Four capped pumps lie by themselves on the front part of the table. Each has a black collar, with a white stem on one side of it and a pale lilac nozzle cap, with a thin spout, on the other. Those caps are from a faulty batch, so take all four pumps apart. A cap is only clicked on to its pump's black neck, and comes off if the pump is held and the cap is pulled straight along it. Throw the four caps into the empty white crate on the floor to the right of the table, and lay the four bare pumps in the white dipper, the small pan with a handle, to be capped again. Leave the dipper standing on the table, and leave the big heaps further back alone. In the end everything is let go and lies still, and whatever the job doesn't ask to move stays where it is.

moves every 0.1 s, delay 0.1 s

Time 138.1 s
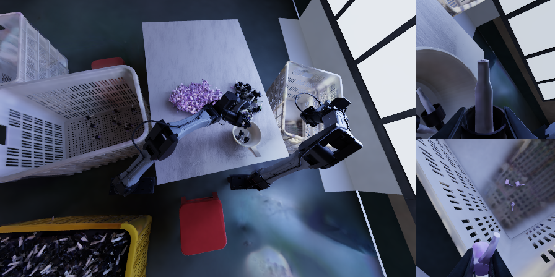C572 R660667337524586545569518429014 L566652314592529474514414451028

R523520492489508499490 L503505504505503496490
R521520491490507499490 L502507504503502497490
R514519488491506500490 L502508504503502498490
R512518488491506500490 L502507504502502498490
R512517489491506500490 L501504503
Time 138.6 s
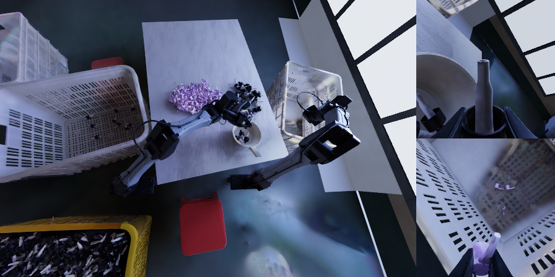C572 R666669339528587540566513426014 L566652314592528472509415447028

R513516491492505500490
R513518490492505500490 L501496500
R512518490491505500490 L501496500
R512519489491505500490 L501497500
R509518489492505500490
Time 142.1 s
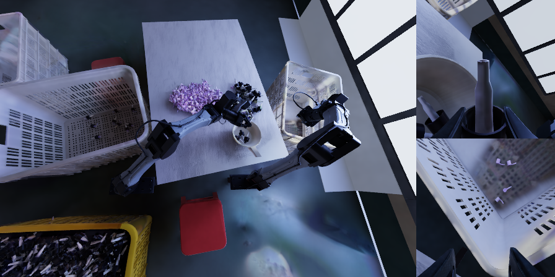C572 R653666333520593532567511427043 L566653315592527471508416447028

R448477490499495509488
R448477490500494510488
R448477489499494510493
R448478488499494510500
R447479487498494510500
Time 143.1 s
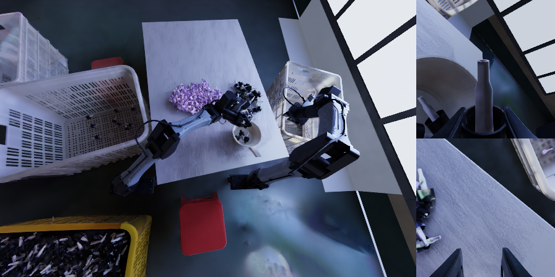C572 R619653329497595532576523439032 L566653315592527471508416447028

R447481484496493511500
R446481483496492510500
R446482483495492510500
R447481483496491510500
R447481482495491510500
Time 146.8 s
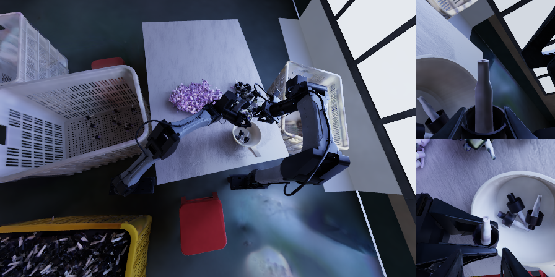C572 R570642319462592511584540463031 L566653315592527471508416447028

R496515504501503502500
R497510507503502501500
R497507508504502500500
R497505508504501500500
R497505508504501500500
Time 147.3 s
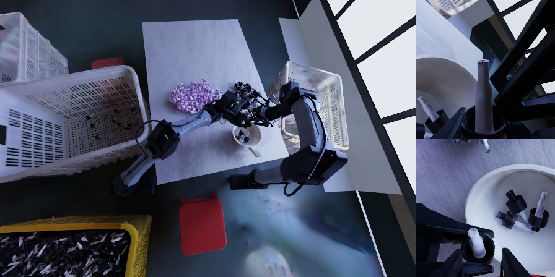C572 R568648318460591509582540460031 L566653315592527471508416447028

R498505507503501500500
R498505506503500499500
R498505506503500499500
R499503505
R500502503
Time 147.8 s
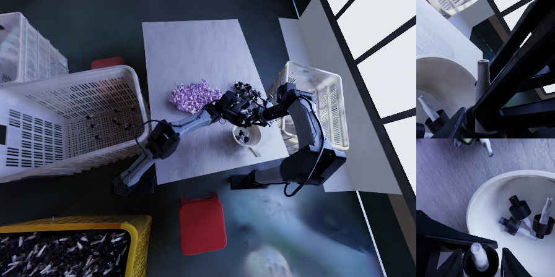C572 R567651319460591511582541460031 L566653315592527471508416447028

R500500502
R500500502
R500499502
hold
hold
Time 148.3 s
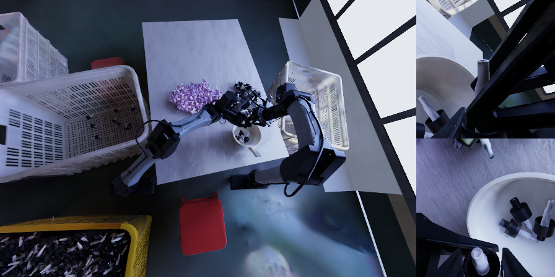C572 R567651319460591511582541460031 L566653315592527471508416447028

hold
hold
hold
R501500500500500500468
R501500500500500500468
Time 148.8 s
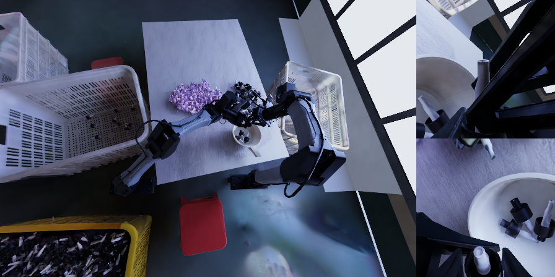C572 R567651319460591512582541460021 L566653315592527471508416447028

R501500500500500500489
R500500500500500500492
R500500500500500500492
R500500500500500500492
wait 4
L500500500500500500517
L500500500501500500517
L500500500500500500516
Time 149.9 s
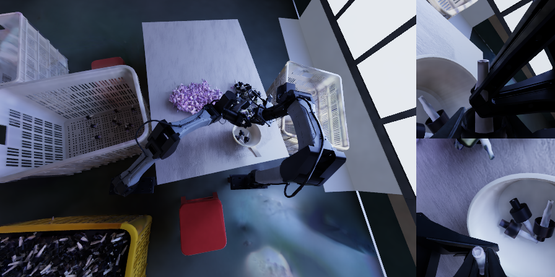C572 R567651319460591512582541460008 L566653315592527472508416447036

hold
hold
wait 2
L492498502500499500500
L484496505500497500500
R501502500500496497492 L472494508500497501500
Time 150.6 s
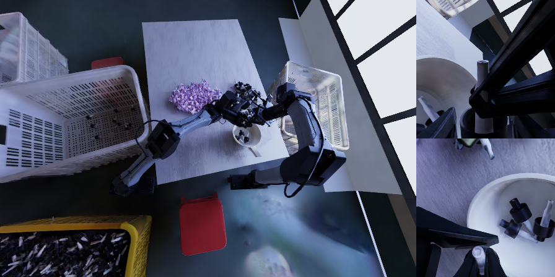C572 R567651319460591512582541461008 L566654315592527472508416447044

R501505499501492494492 L463482512501496500500
R503506499502487490492 L456478516502497500506
R505510498502483486492 L453477516503498499506
R506512497502480484492 L454477511503501498500
R507513497501478483492 L456477501502504497500
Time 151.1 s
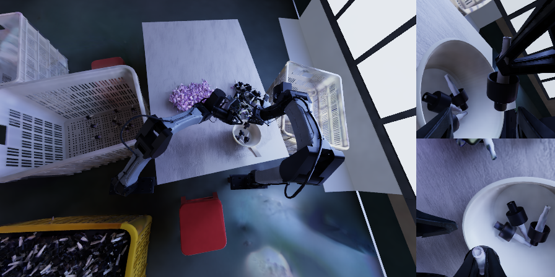C572 R566652319466593510589536472008 L553655320593530476514416448050

R508514497501477483492 L458476495502506497500
R509515498501477483492 L457477493501506497500
R509516498500477483492 L460478494501506497500
R509516498500477483492 L463480493500505497500
R509516499500477483492 L475482491500505497500
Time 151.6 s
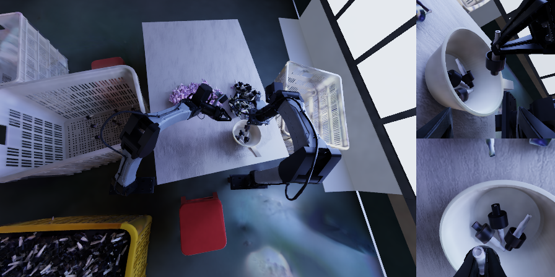C572 R566656317481598506598520498008 L538652323593529475512416447050

R509517499499477483492 L484485489500505498500
R509516500499477483492 L491485488500504498500
R509515500499476483492 L493485488500504498500
R510516500498476482492 L493485489499503498500
R510516500498477482492 L493484490500503498500
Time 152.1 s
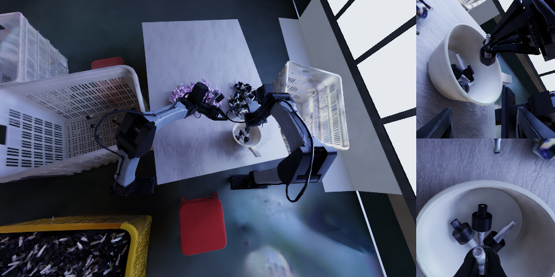C572 R566660316496600504597503526008 L534652322592528474511416447050

R510515501498477482492 L495485492
R510515501497477483492 L497489495
R510515501497477483492 L498497498
R510515501497477482492 L499504499
R510519500497480484492 L499506500
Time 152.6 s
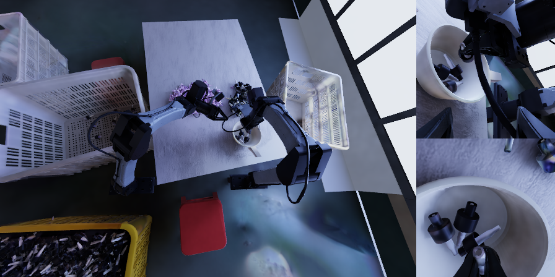C572 R567664316512599505584487552008 L533646320592526472507417445050

R510521500497484486492 L500505501
R510520501498487488492 L500504501
R508515503499491491492 L500503502
R507513503499494493492 L500503502
R506512503499497495492 L500503502
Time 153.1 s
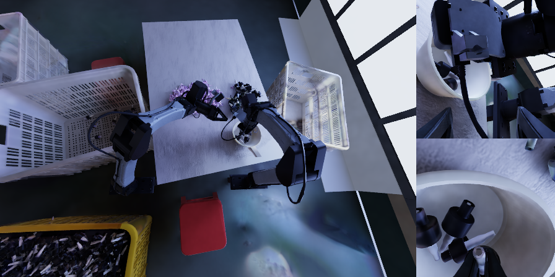C572 R569669315522597507572478565008 L533647320592526471507416446050

R506514501498498496492 L500503502
R505515500498499496492 L500503501
R505515499498499496492 L500503501
R505514499498499496492 L500503501
R505510500498499496492 L501502501
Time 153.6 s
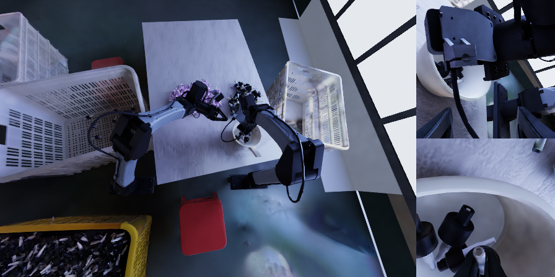C572 R569672315523597508571477566008 L533647320592526472507416446050

R505508501498499497492 L501502501
R505506501498499497492 L501502501
R505506500498499497492 L501502501
R505506499497499497492 L501502501
R505506499497499497492 L501502501
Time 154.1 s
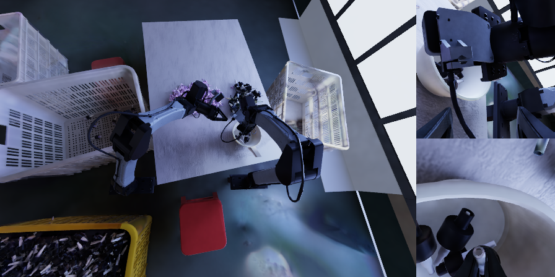C572 R569673315523597509571477566008 L533647320592526472507416446050

R505505499498500497492 L501502501
R504502500 L501502501
R502501500 L500502501
L500502501
R500501499499500499524 L501502501
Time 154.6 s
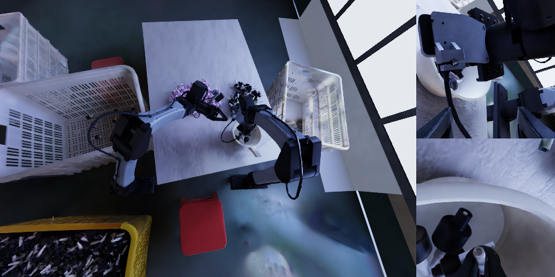C572 R570675315526596507570476567008 L533647320592526472507416446050

R500501499499500500524 L500502501
R500500499500500500518
hold
hold
hold
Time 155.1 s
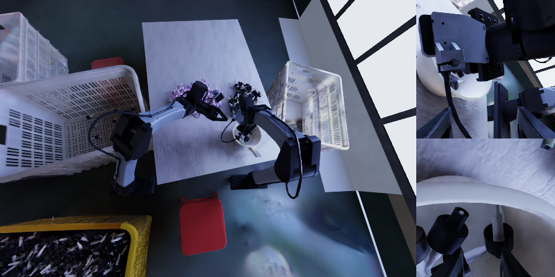C572 R570675315526596507570476567031 L533647320592526472508416446050

hold
hold
hold
hold
hold
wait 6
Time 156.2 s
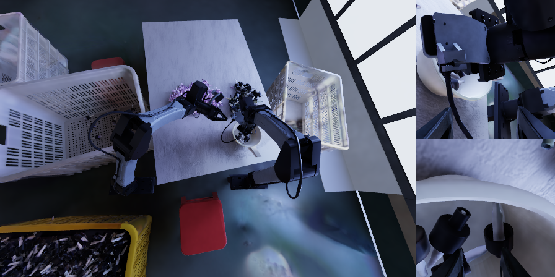C572 R570675315526596507570476567031 L533647320592527472508416446050

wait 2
R500492501
R500484501500498500500
R501473501500497500500
R502463502500496500500
R506459502
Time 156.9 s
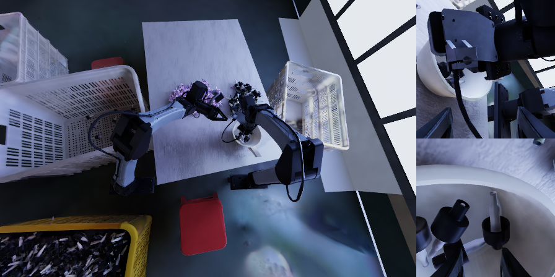C572 R570671315526596508569476568031 L533647320592527472508416446050

R510460499
R516464496497500500500
R522466494497502500500
R522471495497503500500
R519475495497503500500
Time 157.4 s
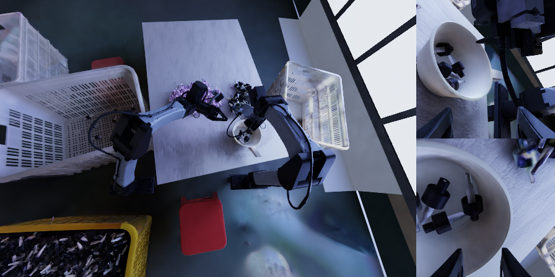C572 R575656316526596510568474568031 L533647320592527472508416446050

R511484496497501500500
R506491497
R503496498
R502496500
R502496501
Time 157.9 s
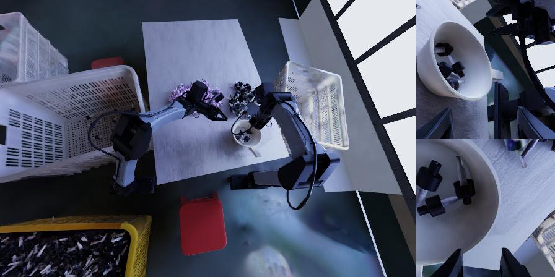C572 R578652315527596507569476568031 L533647320592527472508416446050

R502496502
R502497502
R502499501
hold
hold
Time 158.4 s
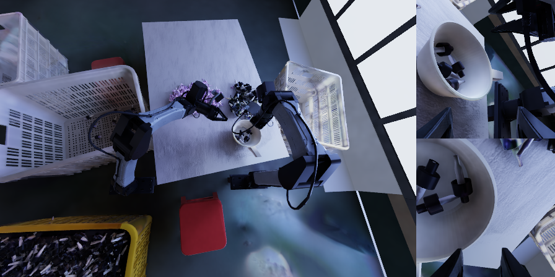C572 R579651315527596507569476568031 L533647320592527472508416446050

hold
hold
hold
hold
hold
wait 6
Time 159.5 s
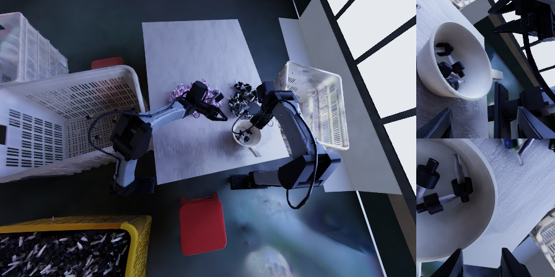C572 R579651315527596507569476568031 L533647320592527472508416446050

hold
hold
hold
hold
hold
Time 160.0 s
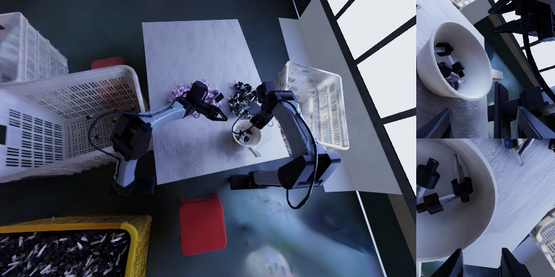C572 R579651315527596507569476568031 L533647320592527472508416446050

done
